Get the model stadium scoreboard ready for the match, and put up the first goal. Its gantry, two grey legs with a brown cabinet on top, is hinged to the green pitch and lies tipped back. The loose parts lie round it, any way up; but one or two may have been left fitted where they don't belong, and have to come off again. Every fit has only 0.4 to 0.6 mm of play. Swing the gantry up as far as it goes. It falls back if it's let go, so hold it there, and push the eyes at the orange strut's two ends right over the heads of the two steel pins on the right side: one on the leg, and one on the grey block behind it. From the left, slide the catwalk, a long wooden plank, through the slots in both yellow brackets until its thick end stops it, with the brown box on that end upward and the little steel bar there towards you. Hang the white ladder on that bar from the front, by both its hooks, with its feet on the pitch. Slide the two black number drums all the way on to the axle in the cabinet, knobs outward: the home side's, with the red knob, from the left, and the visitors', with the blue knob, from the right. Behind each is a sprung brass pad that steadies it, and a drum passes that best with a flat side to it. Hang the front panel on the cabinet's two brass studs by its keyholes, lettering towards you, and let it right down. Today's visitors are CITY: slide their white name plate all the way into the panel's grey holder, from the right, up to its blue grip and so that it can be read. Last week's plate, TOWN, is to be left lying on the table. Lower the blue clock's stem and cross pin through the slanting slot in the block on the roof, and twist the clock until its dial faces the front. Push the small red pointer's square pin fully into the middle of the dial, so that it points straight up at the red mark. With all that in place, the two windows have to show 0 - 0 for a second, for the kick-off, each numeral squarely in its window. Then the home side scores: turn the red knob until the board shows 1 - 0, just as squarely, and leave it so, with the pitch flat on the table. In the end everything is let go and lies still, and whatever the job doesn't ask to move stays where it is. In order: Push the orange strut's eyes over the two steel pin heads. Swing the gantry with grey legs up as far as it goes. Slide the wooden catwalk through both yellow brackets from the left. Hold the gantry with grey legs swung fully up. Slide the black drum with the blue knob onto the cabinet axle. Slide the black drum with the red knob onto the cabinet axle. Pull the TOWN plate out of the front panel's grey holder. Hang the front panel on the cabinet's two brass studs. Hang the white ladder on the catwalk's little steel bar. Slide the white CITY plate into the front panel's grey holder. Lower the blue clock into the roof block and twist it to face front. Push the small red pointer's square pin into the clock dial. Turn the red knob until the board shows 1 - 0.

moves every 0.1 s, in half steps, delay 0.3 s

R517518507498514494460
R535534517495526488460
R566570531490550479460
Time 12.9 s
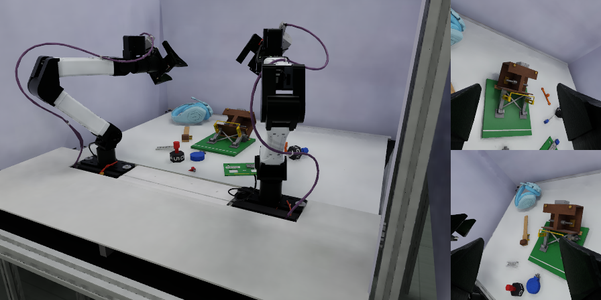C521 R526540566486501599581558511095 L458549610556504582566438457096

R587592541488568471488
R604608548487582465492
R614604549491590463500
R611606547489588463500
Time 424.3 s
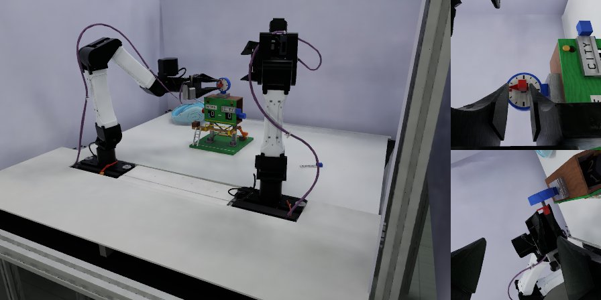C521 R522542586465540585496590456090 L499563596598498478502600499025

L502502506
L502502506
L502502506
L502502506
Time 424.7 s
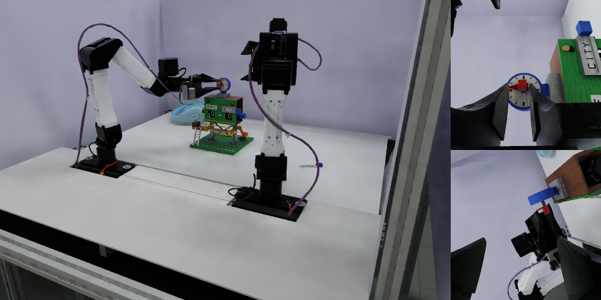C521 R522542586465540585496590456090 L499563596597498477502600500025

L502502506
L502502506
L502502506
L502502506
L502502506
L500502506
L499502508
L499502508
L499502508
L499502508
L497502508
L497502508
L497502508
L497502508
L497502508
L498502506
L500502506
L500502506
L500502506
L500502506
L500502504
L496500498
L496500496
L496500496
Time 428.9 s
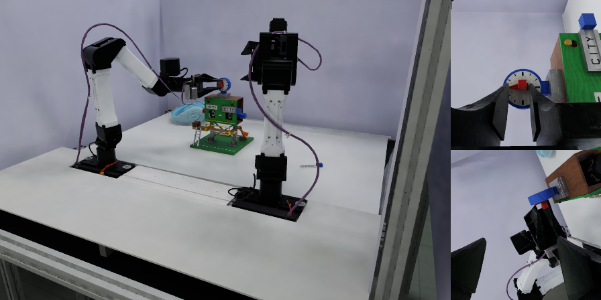C521 R522542586465540585496590456090 L501564599598498479502600499025

L500500500500500502520
L500500500500500502519
hold
hold
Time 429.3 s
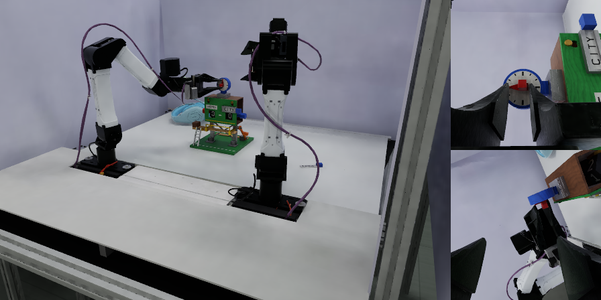C521 R522542586465540585496590456090 L501563599598497479503600499033

hold
hold
L492504495
L485502491
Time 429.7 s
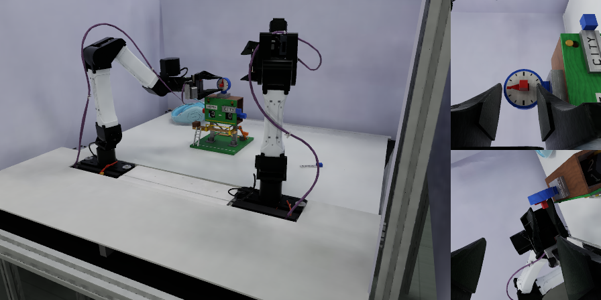C521 R522542586465540585496590456090 L501563599598497478502600499043

L461502489
L439502487
L426502494500502498500
L428502494498508498500
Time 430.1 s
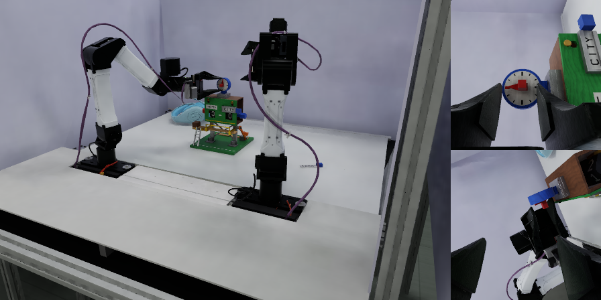C521 R522542586465540585496590456090 L500564599598498479501600497043

L438508503463516505500
L443518510431522511500
L443524512390526515500
L445528514362528519500
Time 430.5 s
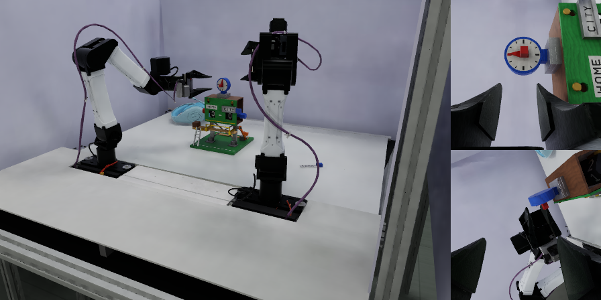C521 R522542586465540585496590456090 L490564605599499488501600496043

L454532504350530522500
L458534493348532524500
L476538474372534522500
L491540467396532518500
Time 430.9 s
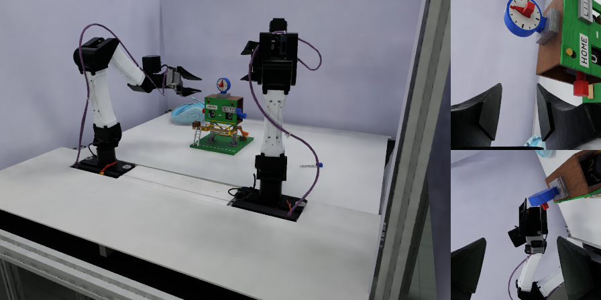C521 R522542586465540585496590456090 L479567615599498490497586449043

L503550466421530516500
L508556471437528513500
L510560481451526510500
L509560485461524507500
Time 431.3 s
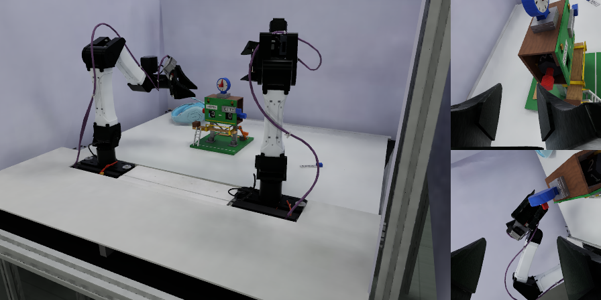C521 R522542586465540585496590456090 L475573619599499486488538408043

L507556485472522504500
L505550484480520502500
L504532480490520499500
L504518480496518498500
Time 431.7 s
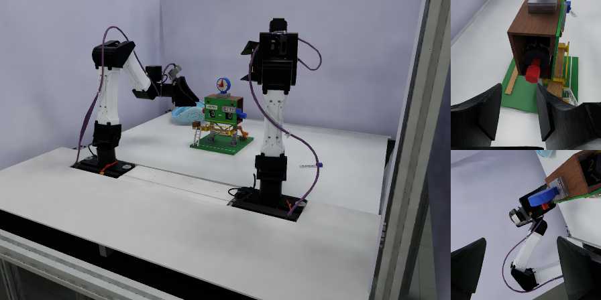C521 R522542586465540585496590456090 L476584620598500482482508402043

L502504476502518496500
L502494474506518496500
L500490474508516497500
L500490474508516497500
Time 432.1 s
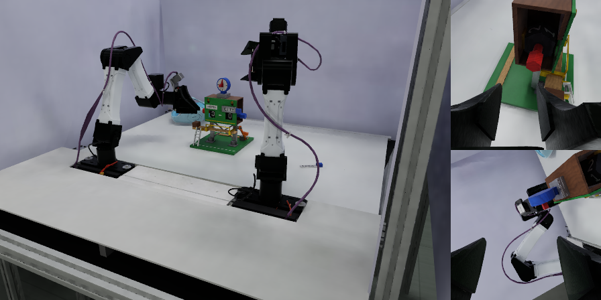C521 R522542586465540585496590456090 L477592622598499481481496402043

L500492474508516499500
L500492474508516499500
L500494476508514499500
L500494480506512498500
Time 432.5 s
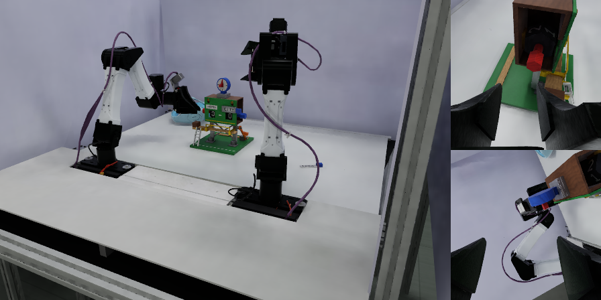C521 R522542586465540585496590456090 L477591622598499480480495402043

L501492486506508498500
L503492490506504498500
L502492496
L502494498
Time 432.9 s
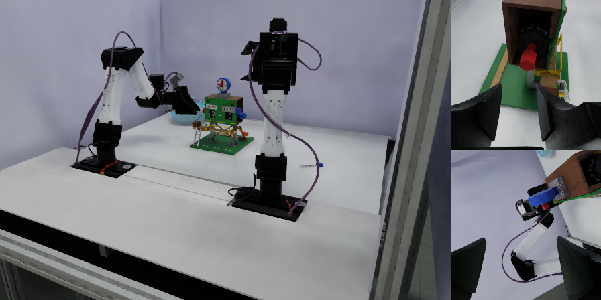C521 R522542586465540585496590456090 L476592620597499475475496403043

hold
hold
L502504500
hold
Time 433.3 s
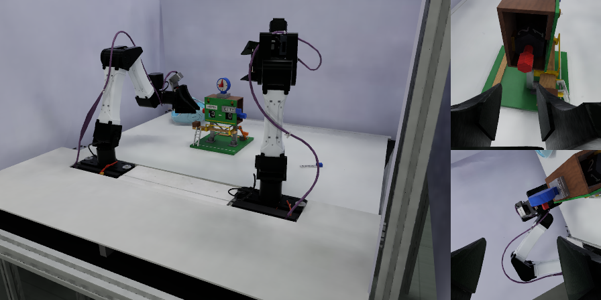C521 R522542586465540585496590456090 L476590619596499474474500404043

hold
hold
hold
hold
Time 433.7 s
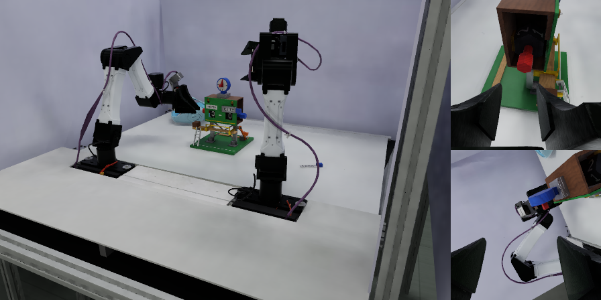C521 R522542586465540585496590456090 L476590619596499474474500404043

hold
R494504498505490488460
R490506495510478477460
R481514490526452452460
R471520486540430431488
R469522485559408412492
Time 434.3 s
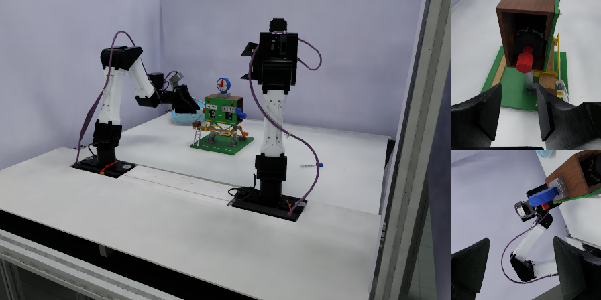C521 R522542586464540585498590457066 L476590619596499473473500404043

R473522484574396402500
R481518492588392403500
R486518497598392407500
R489518507595404421500
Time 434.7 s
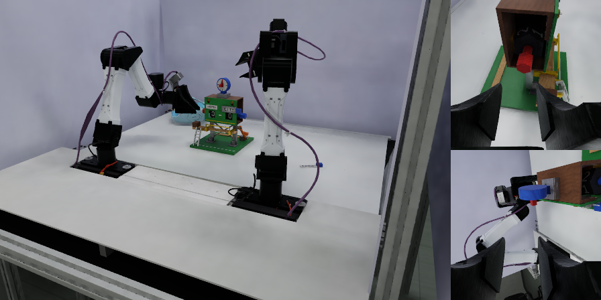C521 R518545585451539578536591477040 L476590619596499473473500404043

R493518513587416435500
R490518523578430448500
R487518531572436458500
R485524537565442465500
